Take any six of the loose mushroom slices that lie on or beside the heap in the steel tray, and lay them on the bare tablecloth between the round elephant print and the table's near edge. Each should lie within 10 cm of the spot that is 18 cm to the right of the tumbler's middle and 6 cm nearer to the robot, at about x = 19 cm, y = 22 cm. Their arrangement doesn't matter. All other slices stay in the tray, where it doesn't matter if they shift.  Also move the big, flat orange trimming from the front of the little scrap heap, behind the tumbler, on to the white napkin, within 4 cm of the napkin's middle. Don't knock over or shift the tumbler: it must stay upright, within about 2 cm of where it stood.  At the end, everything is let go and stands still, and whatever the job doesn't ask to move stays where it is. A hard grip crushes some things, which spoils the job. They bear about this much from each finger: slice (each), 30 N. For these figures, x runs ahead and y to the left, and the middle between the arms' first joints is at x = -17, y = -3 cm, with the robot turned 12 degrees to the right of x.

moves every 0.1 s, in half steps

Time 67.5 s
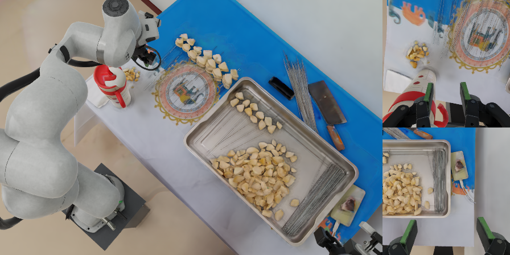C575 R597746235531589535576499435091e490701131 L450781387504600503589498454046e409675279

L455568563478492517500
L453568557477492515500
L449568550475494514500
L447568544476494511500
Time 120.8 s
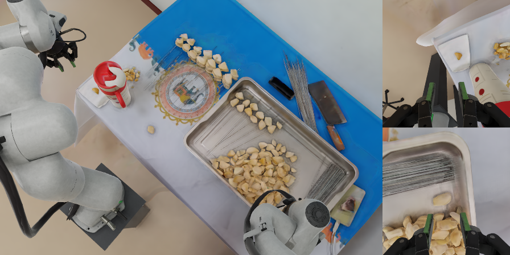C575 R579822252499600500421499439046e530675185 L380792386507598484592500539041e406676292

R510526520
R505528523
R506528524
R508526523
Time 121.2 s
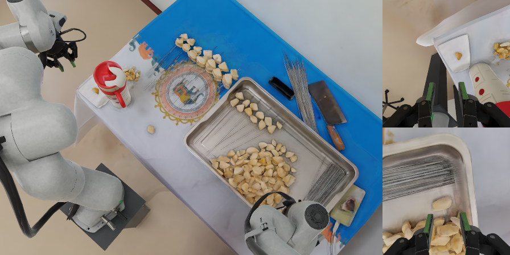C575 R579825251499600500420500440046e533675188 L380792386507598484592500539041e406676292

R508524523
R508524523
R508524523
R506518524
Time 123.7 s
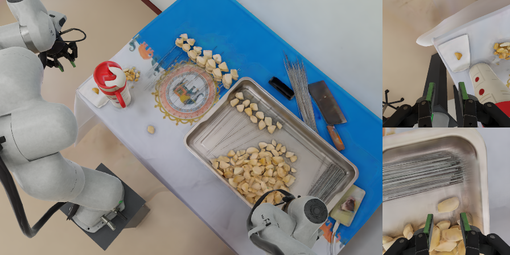C575 R580829255499600500421499439046e539676193 L380792386507598484592500539041e406676292

hold
hold
hold
hold
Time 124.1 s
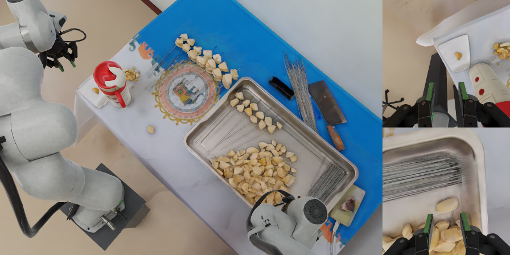C575 R580829254499600500421499439046e539676192 L380792386507598484592500539041e406676292

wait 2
R501506502
R501512502
R499516503
R499522503
R501526504500498500500
R503528508
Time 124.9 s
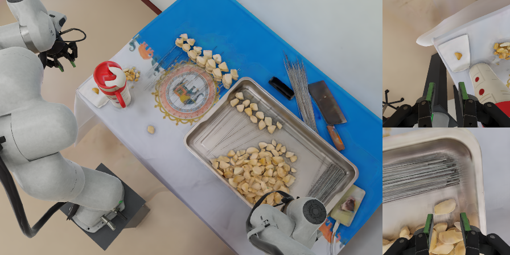C575 R579830253499600499421499439046e539676193 L380792386507598484592500539041e406676292

R505530508
R507532510
R507532510
R508532509
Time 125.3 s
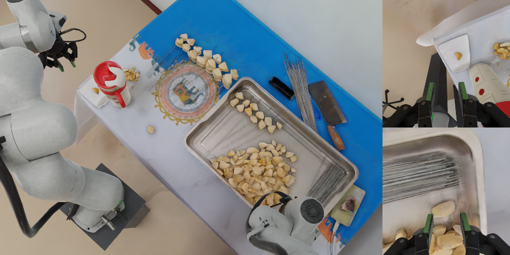C575 R578833253499600498421498439046e542677195 L380792386507598484592500539041e406676292

R511530510
R513528508
R513524508
R514522510
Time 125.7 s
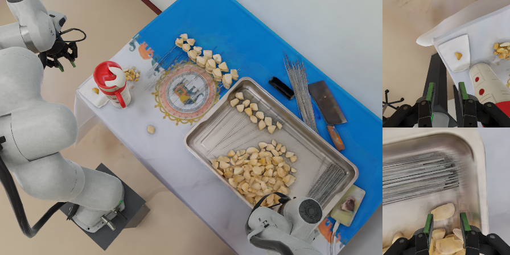C575 R578835253499600498421498439046e544678196 L380792386507598484592500539041e406676292

R514522510
R514522510
R512522511
R512522511
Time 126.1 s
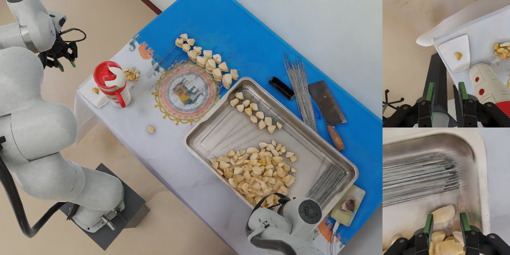C575 R578836253499600498421498439046e545678197 L380792386507598484592500539041e406676292

R512520511
R512518511
R513516513
R512516514
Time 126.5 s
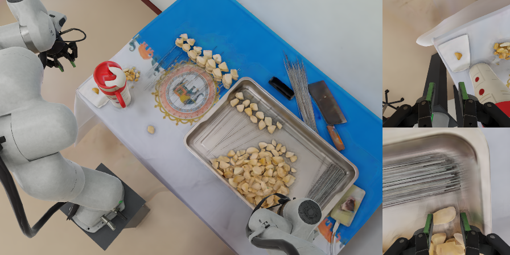C575 R579837253500600499421499439046e546679198 L380792386507598484592500539041e406676292

R509514511
R505512508
R502506506
R499500506
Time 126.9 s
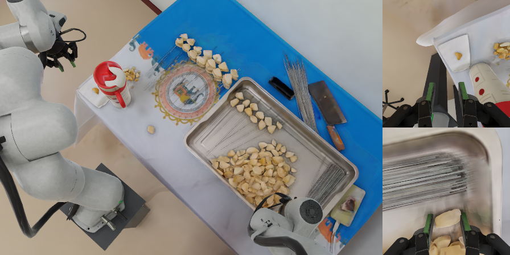C575 R580839254499600500421499439046e549680200 L380792386507598484592500539041e406676292

hold
hold
hold
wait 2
R499498498500500500494
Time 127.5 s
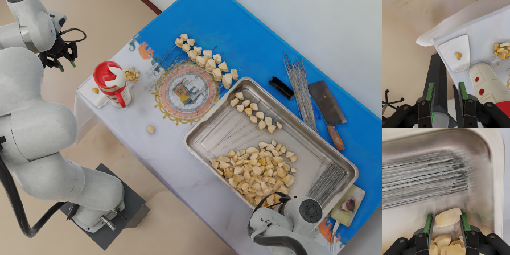C575 R580839255499600500421499438045e549680200 L380792386507598484592500539041e406676292

R499496498500500500494
R498496497500500500495
R497498495
R497498495
R497498495
R497498495
R497498495
R497498495
R497498495
R497498495
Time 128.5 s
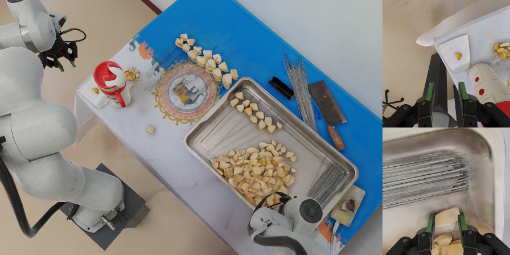C575 R580838255500600500421500438040e548680200 L380792386507598484592500539041e406676292

R497498495
R498498497
hold
hold
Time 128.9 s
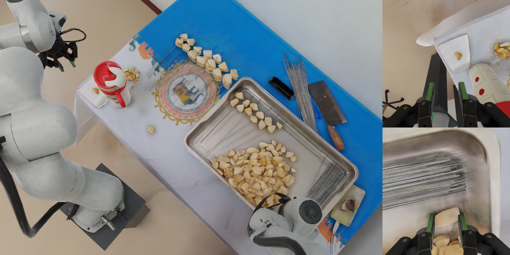C575 R580838254499600500421499439040e548679199 L380792386507598484592500539041e406676292

hold
hold
hold
R502498503
R504498502
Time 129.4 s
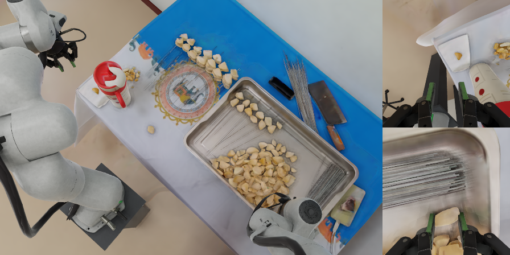C575 R579838254499600500421499439040e548679199 L380792386507598484592500539041e406676292

R504498502
R504498502
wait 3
R503500501500500500505
R503500501500500500505
hold
hold
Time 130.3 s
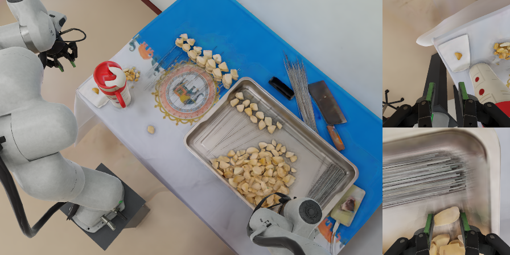C575 R580838254499600500421499438045e548679199 L380792386507598484592500539041e406676292

R501500502500500500494
R501500502500500500494
R500500500500500500495
R500502500
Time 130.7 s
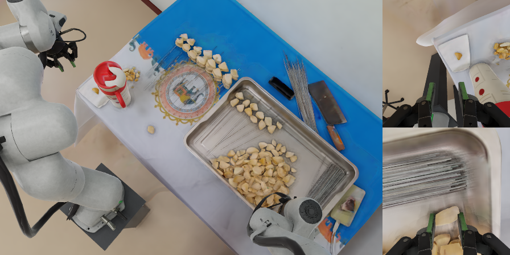C575 R580838254500600500421500438039e548679199 L380792386507598484592500539041e406676292

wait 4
R500502500500500500505
R500500500500500500505
R500502500
hold
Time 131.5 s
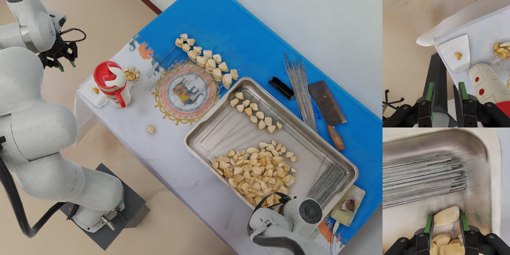C575 R580838254500600500421500438044e548679199 L380792386507598484592500539041e406676292

R500502500500500500494
R500500500500500500494
R500502500500500500495
hold
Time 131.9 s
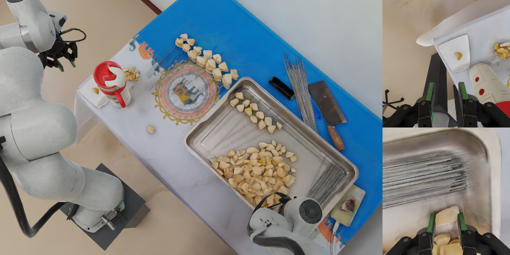C575 R580838254500600500421500438038e548679199 L380792386507598484592500539041e406676292

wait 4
R500502500500500500505
R500500500500500500505
hold
R500500500
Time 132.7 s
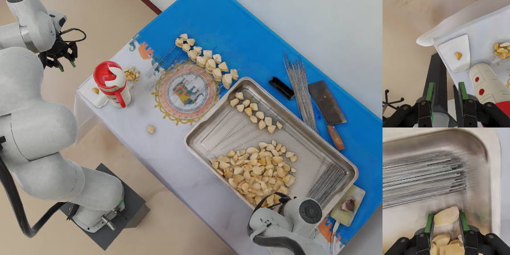C575 R580838254499600500421499438043e548679199 L380792386507598484592500539041e406676292

R502500499500500500494
R502500499500500500494
R502500499500500500495
hold
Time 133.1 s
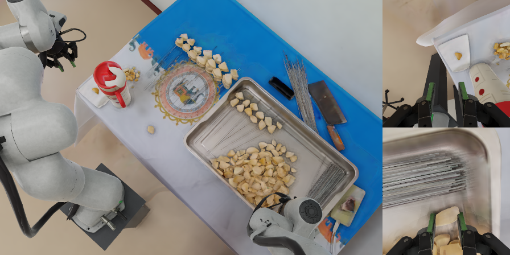C575 R580838254499600500421499438037e547679199 L380792386507598484592500539041e406676292

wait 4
R500490500
R500480500
R502450499
R500422500
R498396501
R496382501
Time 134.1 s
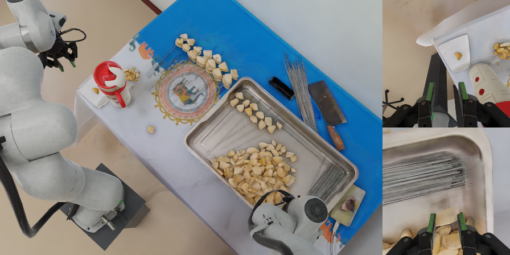C575 R581831255498600499421498439037e542677194 L380792386507598484592500539041e406676292

R494408499
R491438497
R486468497
R482488495
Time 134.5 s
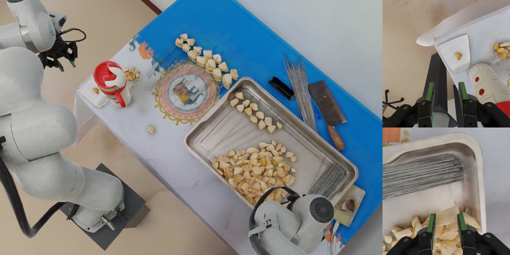C575 R582821255500600499421500439037e533675187 L380792386507598484592500539041e406676292

R481496496
R481496496
R484494498
R490494499
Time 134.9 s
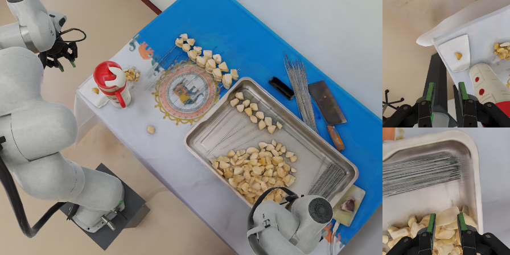C575 R580821254499600499421499438037e532675187 L380792386507598484592500539041e406676292

R494494499
R499496498
hold
hold
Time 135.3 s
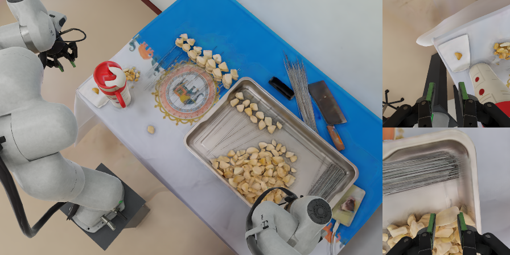C575 R580821254500600500421500438037e531675186 L380792386507598484592500539041e406676292

hold
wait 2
R480488518500488500500
R460474533500476500500
R439472549500468500500
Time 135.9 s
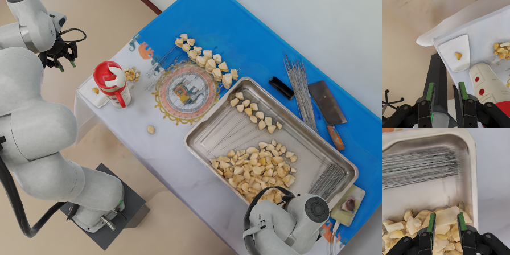C575 R576820256499600499426499433037e530675186 L380792386507598484592500539041e406676292

R428474561502464499500
R426482565502462499500
R427490567500462500500
R427496567500462500500
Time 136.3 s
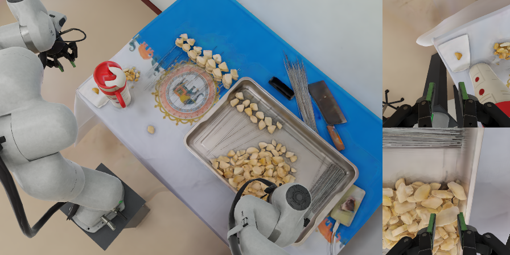C575 R565817264501600500440500420037e527675185 L380792386507598484592500539041e406676292

R429500570498462501500
R427504571499462503500
R428508573499462503500
R428508573498462501500
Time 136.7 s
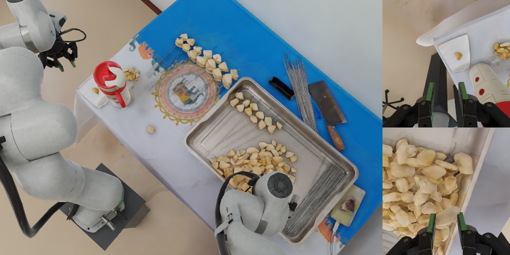C575 R553816273500600501456501410037e526675187 L380792386507598484592500539041e406676292

R428510576498462501500
R428510576497462499500
R429510577496460501500
R429510577497460502500
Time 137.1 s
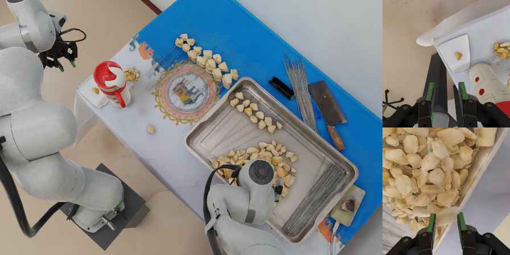C575 R542816280501600501472501404037e528675191 L380792386507598484592500539041e406676292

R429512577497460502500
R429512577498462501500
R427512579498462501500
R427512579498462501500
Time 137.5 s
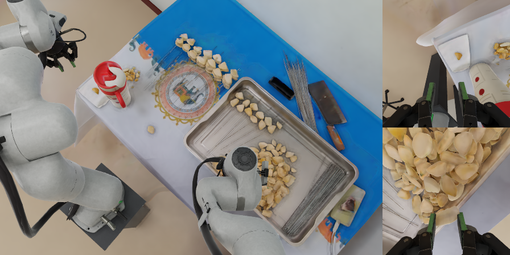C575 R529816290500600501493501400037e530677199 L380792386507598484592500539041e406676292

R425512580498460501500
R426514581497460499500
R426514581497462499500
R425514582498462501500
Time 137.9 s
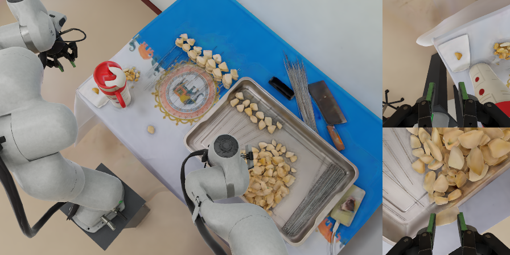C575 R517816299501600501513501401037e532680206 L380792386507598484592500539041e406676292

R425516582498462501500
R428516583498462501500
R428516583498462501500
R426516584498462501500
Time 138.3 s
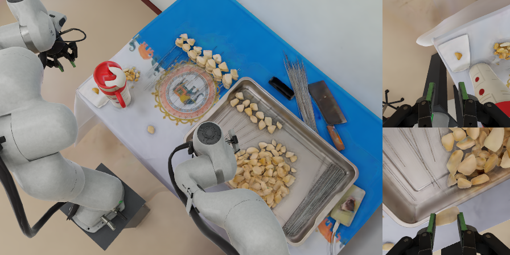C575 R507816306500600501530500405037e534683213 L380792386507598484592500539041e406676292

R426516584498462501500
R426518584499462498500
R427518586499462498500
R427520586499462498500
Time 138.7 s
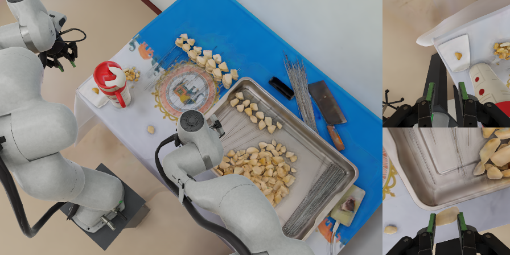C575 R495816315500600500548500412037e533688222 L380792386507598484592500539041e406676292

R428522587500462500500
R429526589500460500500
R431530588500460500500
R431538588499464498500
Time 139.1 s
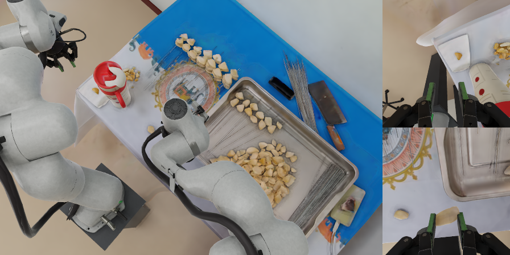C575 R482817325499600500567500426037e531696232 L380792386507598484592500539041e406676292

R433544587499470498500
R435554588501482497500
R440564587501490497500
R446574585
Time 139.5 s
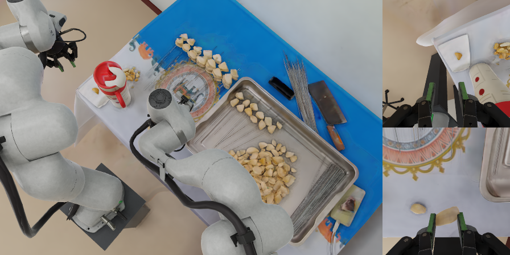C575 R470821333499600499574500433037e527705240 L380792386507598484592500539041e406676292

R454578580
R470568567
R480566561
R489560553502504496500
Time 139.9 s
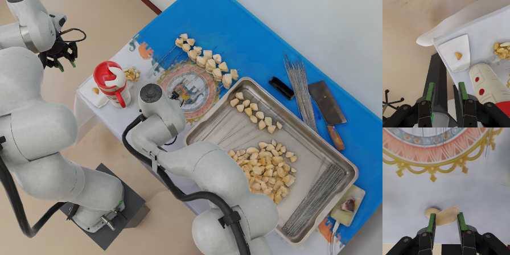C575 R462828339498600498575501434037e522714247 L380792386507598484592500539041e406676292

R494556549504504495500
R498552544504504495500
R503546538503504493500
R509542532503504493500
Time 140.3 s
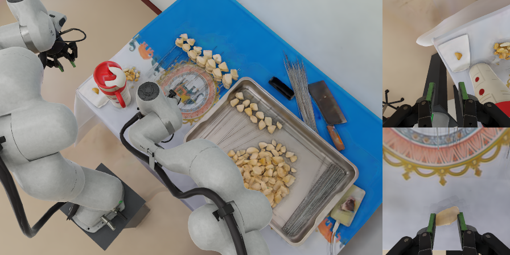C575 R459832342497600498575501434037e520720249 L380792386507598484592500539041e406676292

R511542528503504493500
R515542526503502493500
R515544523503502493500
R515544523503502493500
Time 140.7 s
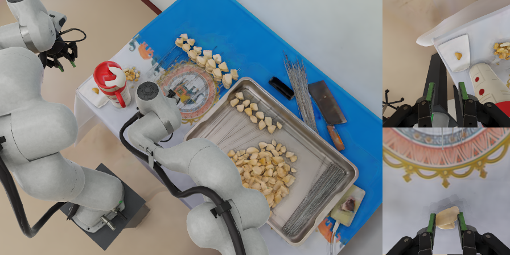C575 R459835342497600498575501434037e519722250 L380792386507598484592500539041e406676292

R515540523505502492500
R517536522505502492500
R517530522506504494500
R517526522504504495500
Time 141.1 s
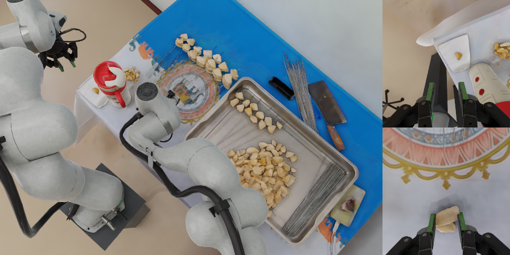C575 R459836343498600498576500434037e518723251 L380792386507598484592500539041e406676292

R518524524504504495500
R515524519504504495500
R508518512
R500510507
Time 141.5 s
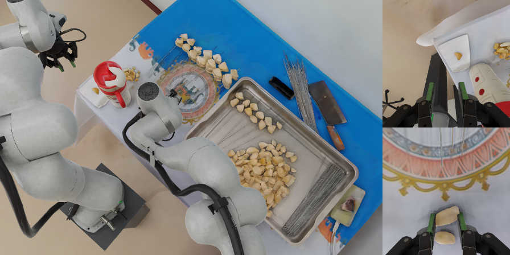C575 R461839345500600499575499434037e518726252 L380792386507598484592500539041e406676292

R495502503
R497496502
hold
hold
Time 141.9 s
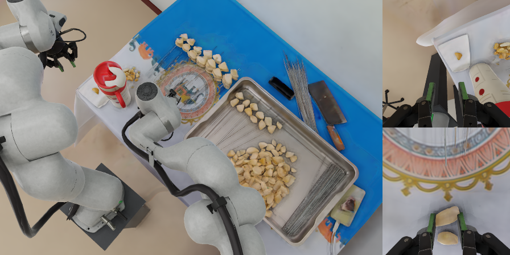C575 R460839346500600500574500433037e517726252 L380792386507598484592500539041e406676292

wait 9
R502498496
R502498496
R502498496
R502498496
R502498496
R502498496500500500508
R502498496500500500508
R505470497500500500506
R508444495
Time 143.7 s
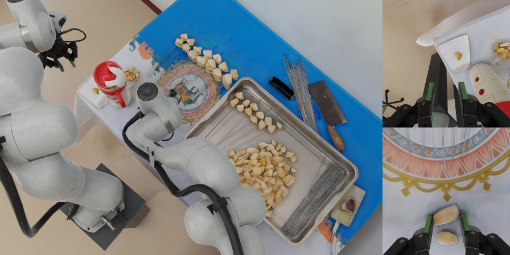C575 R461838346501600501574500433045e518725251 L380792386507598484592500539041e406676292

R526430485
R542426470498496501500
R559436455494496502500
R568444446492494503500
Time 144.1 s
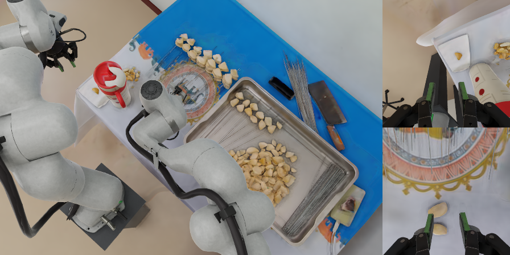C575 R468828345502600502575500433044e522716248 L380792386507598484592500539041e406676292

R570456442493494504500
R569462441496494505500
R567470442496492505500
R567474442498492504500
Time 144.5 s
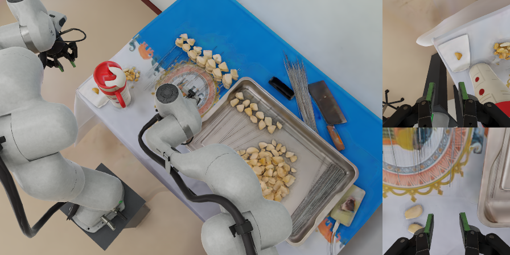C575 R481824338503600501576499435044e528707242 L380792386507598484592500539041e406676292

R567478442498492504500
R567480445499492506500
R565482446499492506500
R566484447499492506500
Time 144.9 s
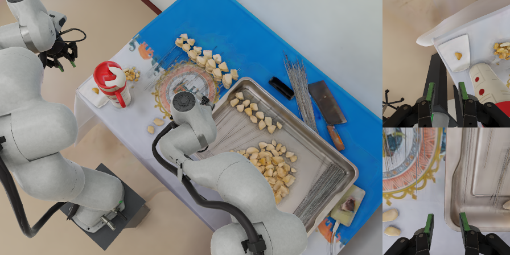C575 R492823332503600500577498436044e533700236 L380792386507598484592500539041e406676292

R564484449499492506500
R562484452499492506500
R561482455500492507500
R560482456500492507500
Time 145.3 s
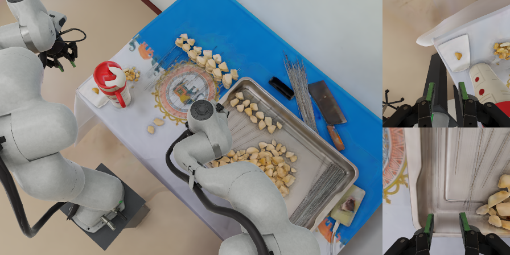C575 R507822324503600499578498438044e537694229 L380792386507598484592500539041e406676292

R561482458502492506500
R561482458502492506500
R560480461502492506500
R559480462502492506500
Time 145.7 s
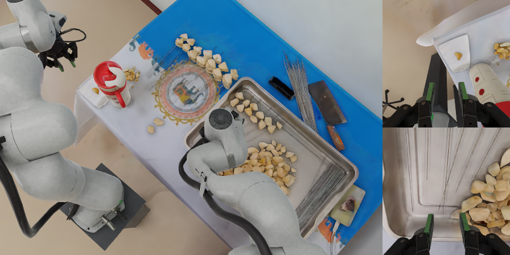C575 R519822316502600499580498439044e540689223 L380792386507598484592500539041e406676292

R558480465501490504500
R559480466502490503500
R559480469503490505500
R559480469503490505500
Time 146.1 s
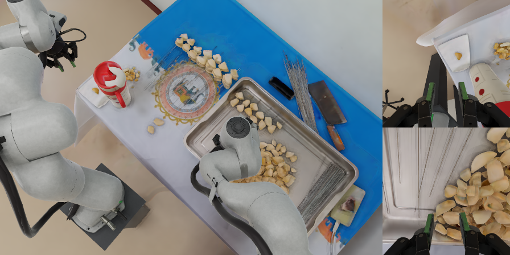C575 R530821310502600499581497441044e542686217 L380792386507598484592500539041e406676292

R561480470503492505500
R561480472503492505500
R562480474503490505500
R563480476503490505500
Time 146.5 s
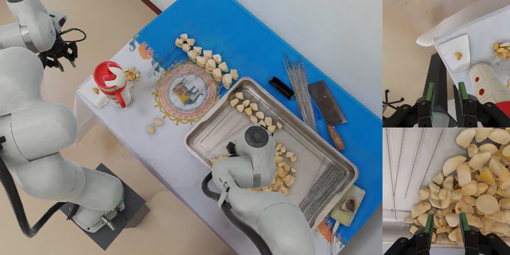C575 R544821302501600498582498443044e542683211 L380792386507598484592500539041e406676292

R538482489504492502500
R536482493504492502500
R528484496504492502500
R529486498505492504500
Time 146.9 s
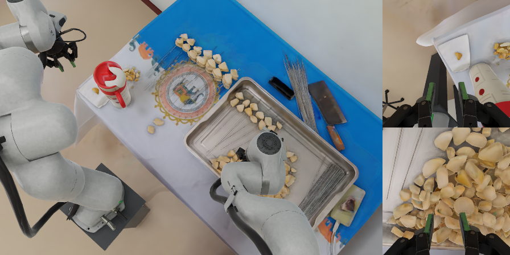C575 R552820297502600498583497444044e542681208 L380792386507598484592500539041e406676292

R520486506505492504500
R515492509505492504500
R510496512505494504500
R507498514503494505500
